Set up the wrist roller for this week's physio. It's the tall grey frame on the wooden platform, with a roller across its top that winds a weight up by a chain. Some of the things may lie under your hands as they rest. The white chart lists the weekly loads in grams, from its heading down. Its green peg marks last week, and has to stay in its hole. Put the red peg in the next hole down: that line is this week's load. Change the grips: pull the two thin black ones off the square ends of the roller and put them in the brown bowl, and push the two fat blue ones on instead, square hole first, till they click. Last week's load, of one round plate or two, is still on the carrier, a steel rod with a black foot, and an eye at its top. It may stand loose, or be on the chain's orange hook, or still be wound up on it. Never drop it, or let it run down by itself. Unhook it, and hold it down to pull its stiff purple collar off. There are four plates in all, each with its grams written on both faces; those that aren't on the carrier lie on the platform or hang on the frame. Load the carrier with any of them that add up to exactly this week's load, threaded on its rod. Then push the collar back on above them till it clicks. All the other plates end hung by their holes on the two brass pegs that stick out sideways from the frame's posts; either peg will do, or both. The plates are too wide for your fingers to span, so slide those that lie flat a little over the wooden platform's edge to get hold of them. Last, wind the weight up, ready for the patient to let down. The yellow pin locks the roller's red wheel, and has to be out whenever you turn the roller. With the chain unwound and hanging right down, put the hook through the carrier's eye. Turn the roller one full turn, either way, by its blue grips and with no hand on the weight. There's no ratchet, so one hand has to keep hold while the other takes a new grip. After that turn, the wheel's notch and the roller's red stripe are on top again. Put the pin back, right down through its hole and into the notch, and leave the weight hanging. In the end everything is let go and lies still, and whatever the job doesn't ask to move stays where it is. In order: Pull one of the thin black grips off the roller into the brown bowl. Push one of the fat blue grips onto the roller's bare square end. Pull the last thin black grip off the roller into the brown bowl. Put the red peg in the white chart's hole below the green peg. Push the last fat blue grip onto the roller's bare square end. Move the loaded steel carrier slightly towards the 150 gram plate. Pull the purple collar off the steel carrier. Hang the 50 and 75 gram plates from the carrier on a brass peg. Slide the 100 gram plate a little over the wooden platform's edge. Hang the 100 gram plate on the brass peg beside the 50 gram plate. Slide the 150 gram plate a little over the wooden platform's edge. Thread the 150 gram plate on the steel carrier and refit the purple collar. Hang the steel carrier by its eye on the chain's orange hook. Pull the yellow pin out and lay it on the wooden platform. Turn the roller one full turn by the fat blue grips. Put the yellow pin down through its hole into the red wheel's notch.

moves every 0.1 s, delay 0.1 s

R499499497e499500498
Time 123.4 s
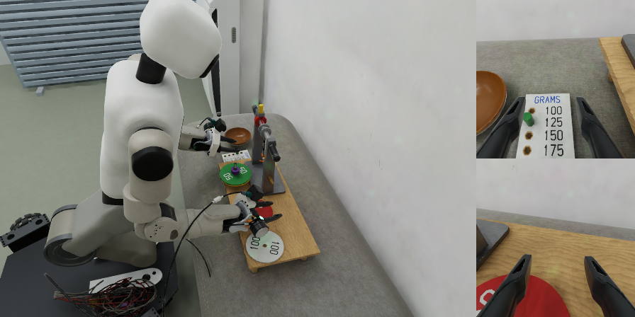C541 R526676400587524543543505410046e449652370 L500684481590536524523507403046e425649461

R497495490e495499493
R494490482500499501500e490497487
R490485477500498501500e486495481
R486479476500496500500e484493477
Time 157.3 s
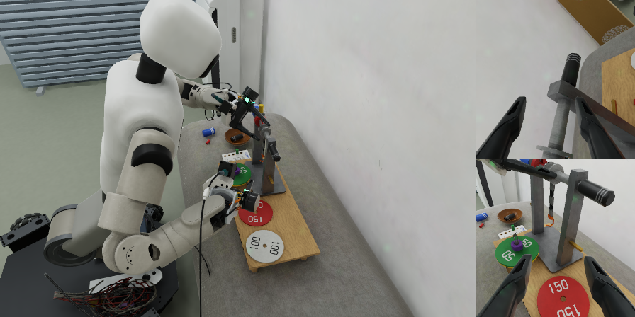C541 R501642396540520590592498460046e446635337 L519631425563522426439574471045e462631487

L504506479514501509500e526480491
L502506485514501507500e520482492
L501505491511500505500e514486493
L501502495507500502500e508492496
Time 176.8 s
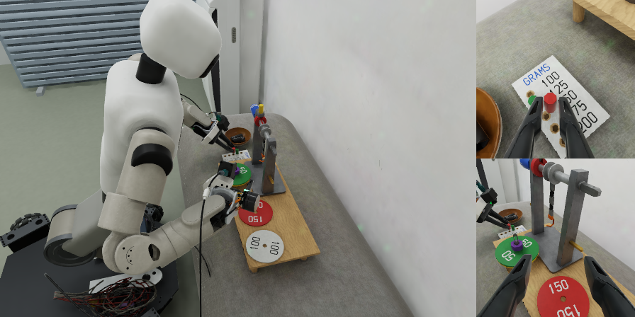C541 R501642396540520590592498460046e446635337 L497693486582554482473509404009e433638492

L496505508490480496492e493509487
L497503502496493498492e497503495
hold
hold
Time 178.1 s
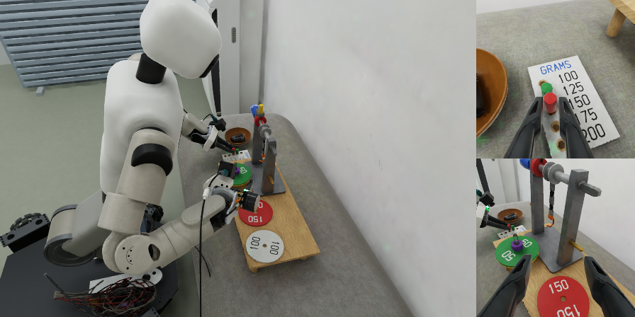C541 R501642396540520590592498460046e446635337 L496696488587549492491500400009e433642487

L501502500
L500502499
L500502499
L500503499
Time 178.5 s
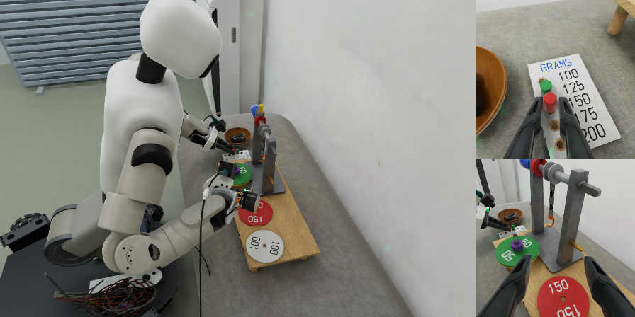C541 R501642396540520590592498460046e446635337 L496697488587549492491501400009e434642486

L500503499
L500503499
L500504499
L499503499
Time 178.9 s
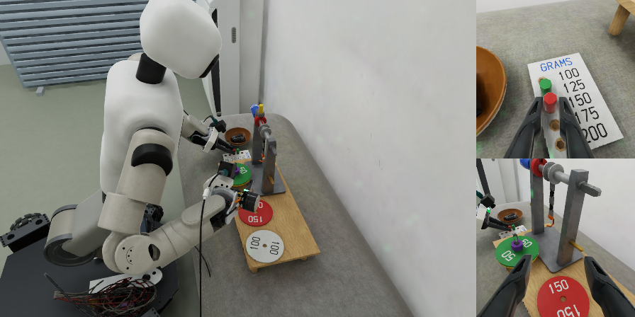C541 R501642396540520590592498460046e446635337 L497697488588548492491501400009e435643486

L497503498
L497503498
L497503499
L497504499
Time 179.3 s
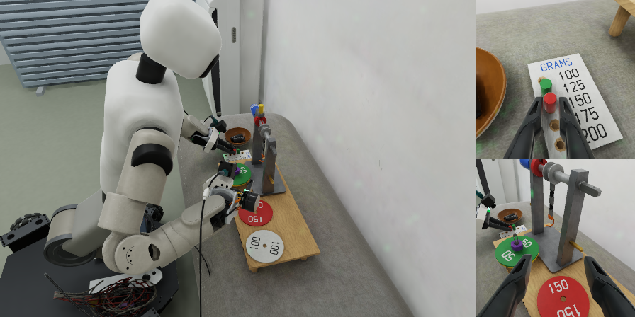C541 R501642396540520590592498460046e446635337 L497697488588548492491501400009e435643486

L497504499
L497503499
L497503499
L497503498
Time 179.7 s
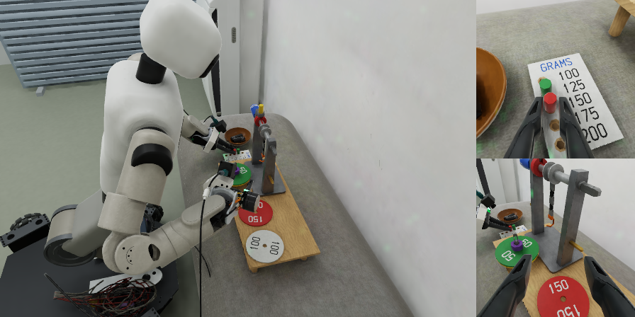C541 R501642396540520590592498460046e446635337 L497697488588548492491501400009e435643486

L497503498
L497503499
L497503499
L497503499
L497500499e496499502
L497492499e490495507
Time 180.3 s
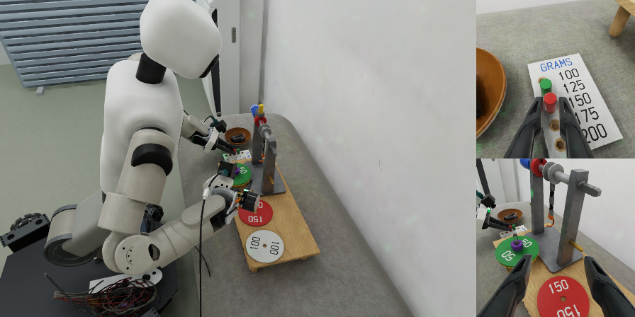C541 R501642396540520590592498460046e446635337 L497697488587549492490500400009e434642486

L498488500e488494509
L499493502e494497505
L499498501
hold
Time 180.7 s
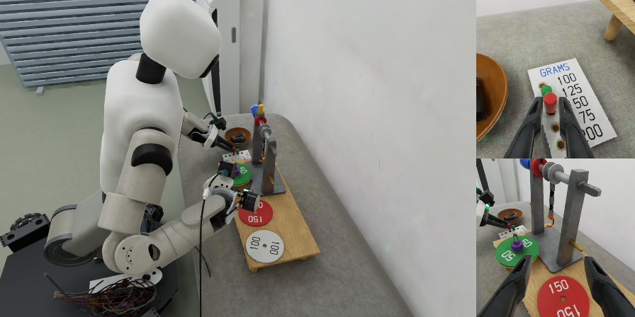C541 R501642396540520590592498460046e446635337 L497694487587549492490500400009e432641488

hold
hold
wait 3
L500502501
L501503501
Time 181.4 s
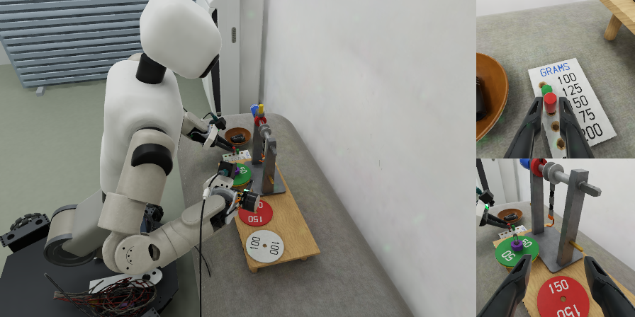C541 R501642396540520590592498460046e446635337 L496694488587549492491501400009e432641488

L502503499499500501492
L501503498
L501503498
L500504498
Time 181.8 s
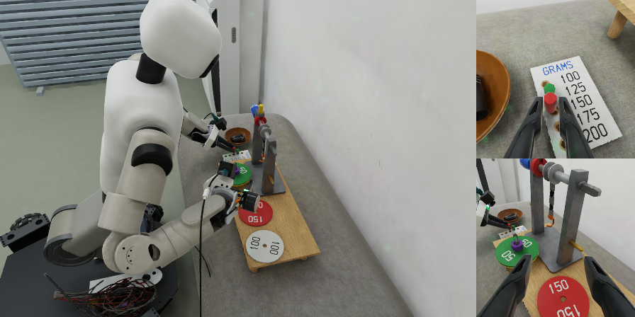C541 R501642396540520590592498460046e446635337 L497695488587549492491500400009e433642488

L499505498
L499505497
L498507497
L497508497
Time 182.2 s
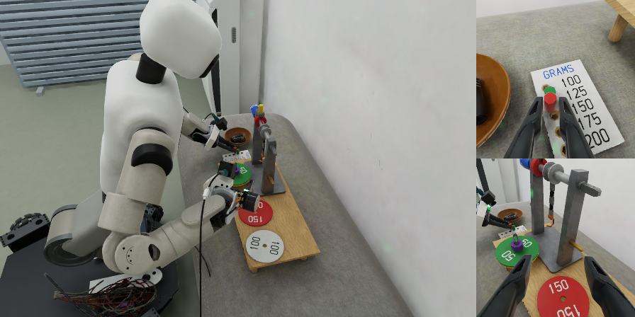C541 R501642396540520590592498460046e446635337 L498695488588548492491500400009e434642487

L496508497501501503492
L495509497501501503492
L495510497500500503492
L495510497500500504492
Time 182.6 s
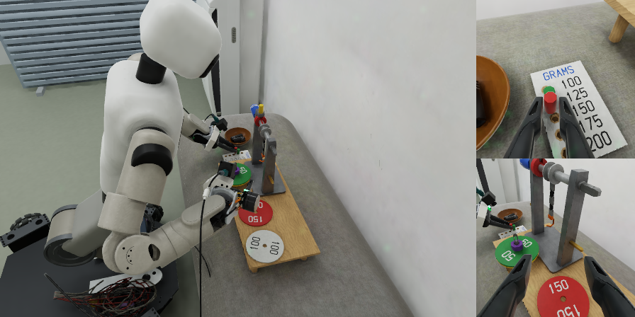C541 R501642396540520590592498460046e446635337 L499695488588547493491501400010e435642486

L494510497500501504492
L494509497500501504491
L493509497500501505492
L493508497500501505492
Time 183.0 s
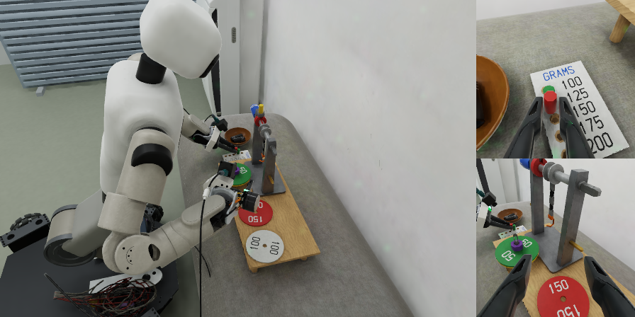C541 R501642396540520590592498460046e446635337 L499696488588547493491501400010e435642486

L493508497500501504492
L493508498499500504492
L493508498499500504492
L493508497500501504492
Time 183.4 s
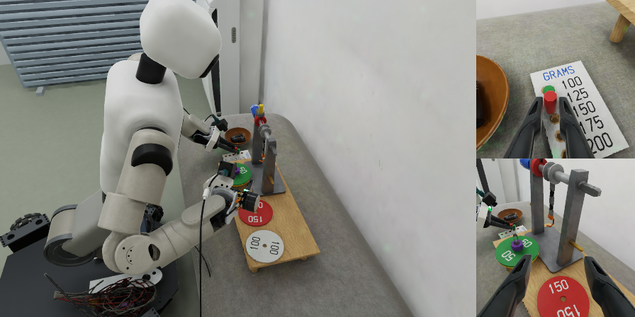C541 R501642396540520590592498460046e446635337 L499696488588547493491501400010e435642486

L493508497500501504492
L493508498500501504492
L493508498500501504492
L493508497500501504492
L493508497500500504492
L494504498500500504492e496499501
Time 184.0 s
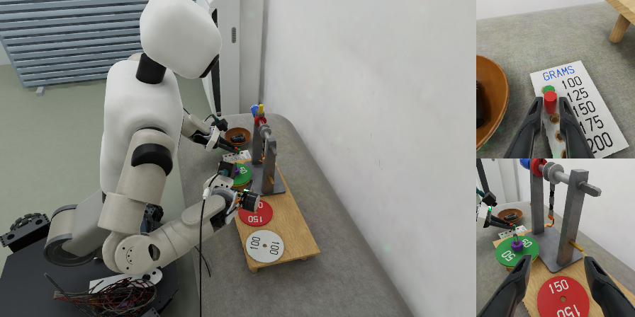C541 R501642396540520590592498460046e446635337 L499696488588547493491501400010e435642486

L494497498500501504492e490496506
L494493498500501503492e488495507
L499493500e494497504
hold
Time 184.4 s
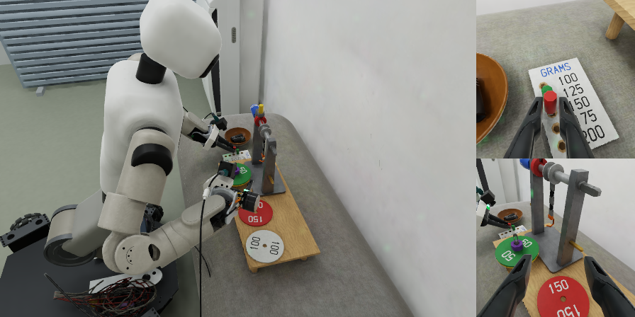C541 R501642396540520590592498460046e446635337 L497694488586550492490501400010e432641488

hold
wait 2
L500501500499500497492e502501498
L501502500499500491492e505504494
L500502498498500488492e508506491
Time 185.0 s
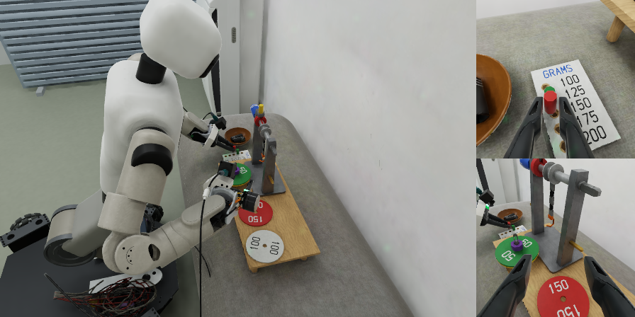C541 R501642396540520590592498460046e446635337 L497694488589544492491501400010e433642487

L500501497498500491492e507505492
L500501497499500496492e503502496
L500500498
hold
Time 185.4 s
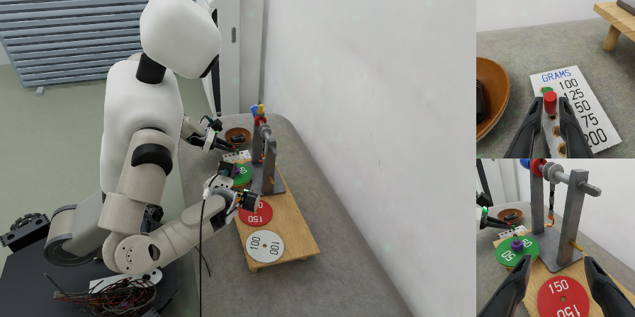C541 R501642396540520590592498460046e446635337 L497694488593536492491500400010e435643485

hold
hold
L500502499
L501503499
L501503498
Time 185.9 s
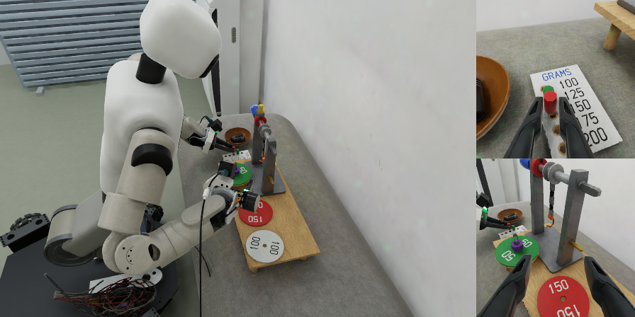C541 R501642396540520590592498460046e446635337 L497695488593536492492500400010e435643485

L501503498
L501503498
L501503498
L500503498
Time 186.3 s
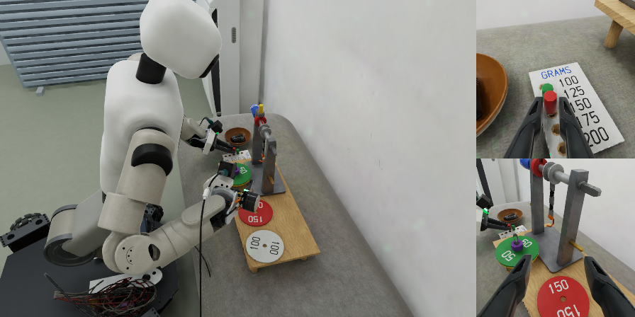C541 R501642396540520590592498460046e446635337 L497696488593536492492500400010e437644484

L500502498
L501502499
L501503499
L500503499
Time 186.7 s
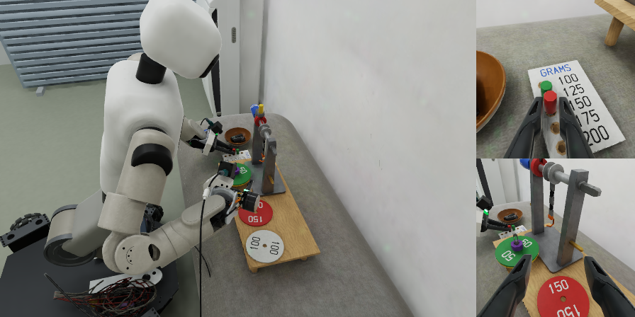C541 R501642396540520590592498460046e446635337 L497697488593536492492500400010e438644483

L500503499
L500503499
L501502498
L501502498
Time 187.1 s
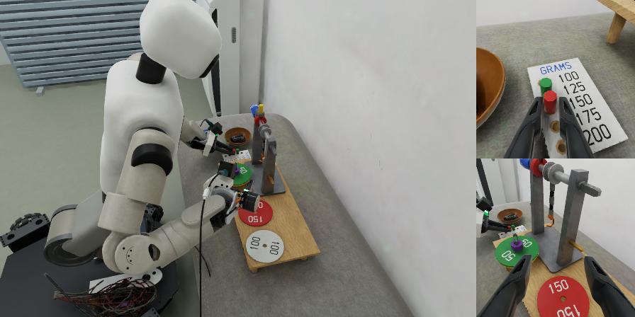C541 R501642396540520590592498460046e446635337 L497698488593536492492500400010e439644482

L500502498
L499501498
L499501498
L499502499
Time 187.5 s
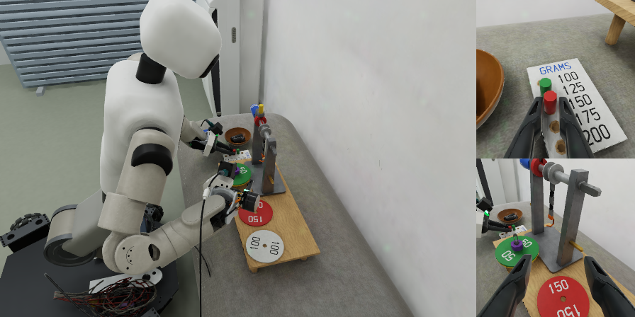C541 R501642396540520590592498460046e446635337 L497698487593536492491500400010e440645481

hold
hold
hold
hold
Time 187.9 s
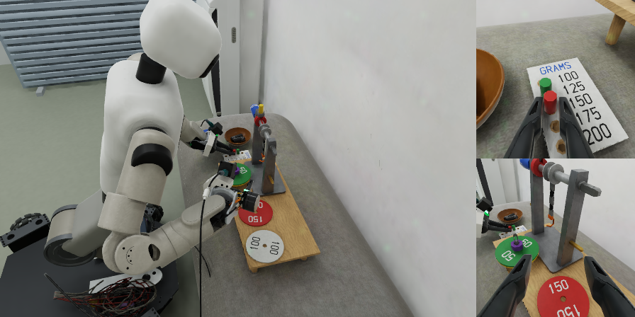C541 R501642396540520590592498460046e446635337 L497698488593535492492500400009e440645481

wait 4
L499501499500501501514
L499501499500501501514
L499501499500501501510
hold
hold
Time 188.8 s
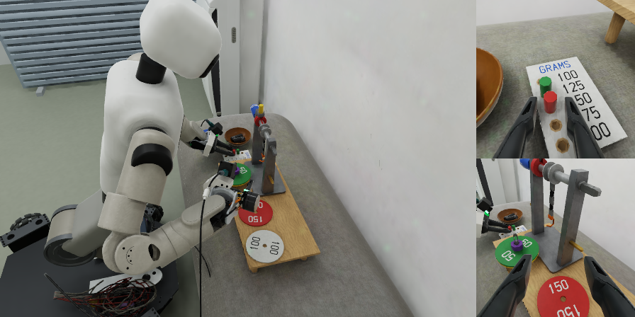C541 R501642396540520590592498460046e446635337 L497698487593536492491500400022e439644482

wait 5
L499500500e498500501
L496497501e491499504
L491494503e483497508
L488491504e479495510
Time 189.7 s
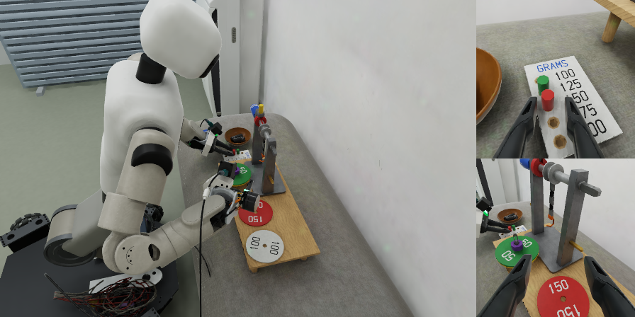C541 R501642396540520590592498460046e446635337 L495697487593537490490499401022e436644483

L489490502e479494510
L490490501e482494509
L493493501e488495506
L497497501e495498502
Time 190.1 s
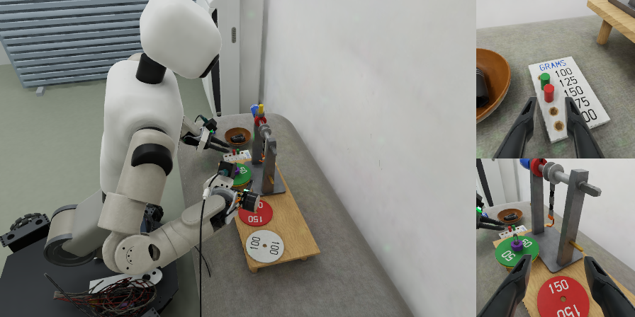C541 R501642396540520590592498460046e446635337 L491693487592537490490499401022e430642487

hold
hold
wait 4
L495502510500497503500e497498503
L480506535500491512500e490491511
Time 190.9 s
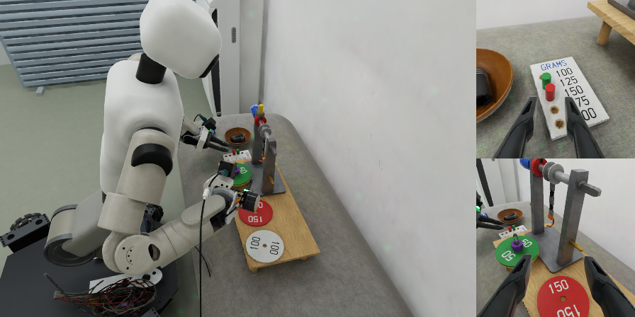C541 R501642396540520590592498460046e446635337 L490693489592538493492499400022e427640489

L463507559500485520500e483482519
L455501567500483523500e482476522
L460495557499486520500e485476520
L475493535499492512500e492483513
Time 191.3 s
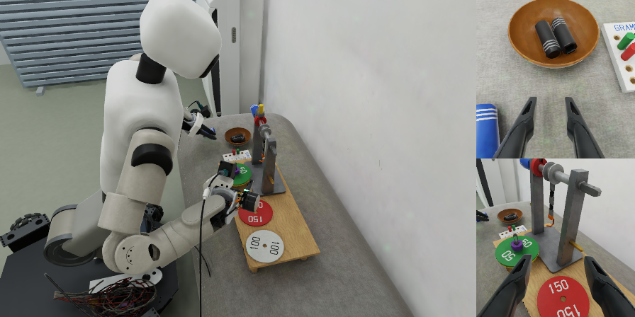C541 R501642396540520590592498460046e446635337 L475694515575565512515500401022e422634495

L490496514500497504500e497493505
L498499502
hold
hold
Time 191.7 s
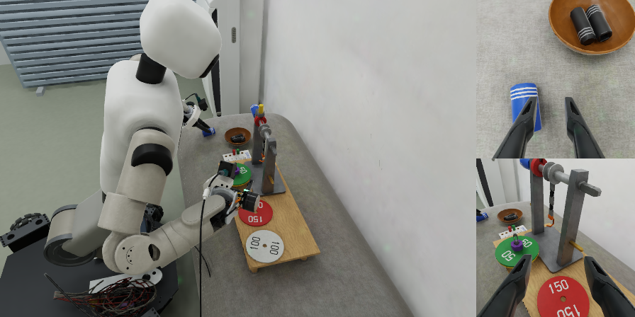C541 R501642396540520590592498460046e446635337 L472693518573567513518500402022e421630498

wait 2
L498502504499497504500e502499502
L492507513496491512500e506495506
L487508519495486517500e509492509
L489505516497488514500e507493508
L495501506499496506500e503497503
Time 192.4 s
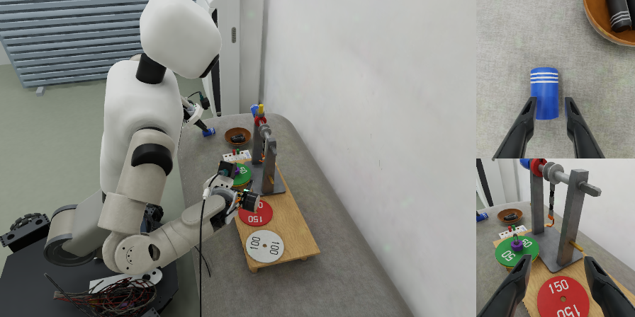C541 R501642396540520590592498460046e446635337 L468696524555581520534500406022e423629499

L499500502
hold
hold
hold
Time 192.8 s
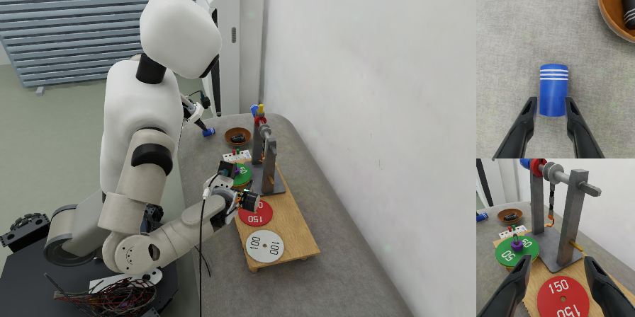C541 R501642396540520590592498460046e446635337 L467696525554582520534501406022e424628500

hold
L500500499499500500518
L500500499499500500518
L500500500500500500509
